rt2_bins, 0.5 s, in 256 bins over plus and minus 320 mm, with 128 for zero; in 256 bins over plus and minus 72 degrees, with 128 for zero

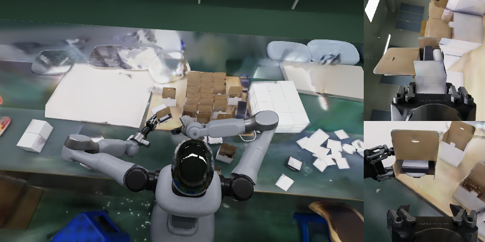R 416 93 200, 48 37 -80, 62 -79 1, 84. L 503 231 180, 89 -46 -7, -13 -10 -99, 52. Camera -184 28 1355, 49 3 -87, 8 -100 1

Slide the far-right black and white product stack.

0 131 80 123 131 121 149 44 102 153 120 100 162 128 138
